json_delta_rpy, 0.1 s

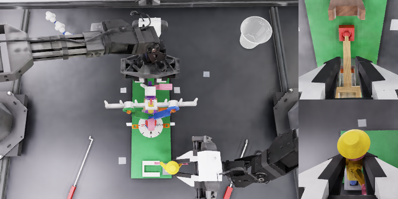R -130 -63 114, 1 86 -50, 100 -1 1, 18. L 104 -4 91, -11 -1 -99, -1 -100 1, 19. Camera -156 -7 800, 29 1 -96, -1 -100 -1

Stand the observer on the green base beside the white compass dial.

{"right": {"rotation": {"roll": 0.1, "pitch": 0.1, "yaw": 0.2}, "grip": 0.00}, "left": {"grip": 0.33}}
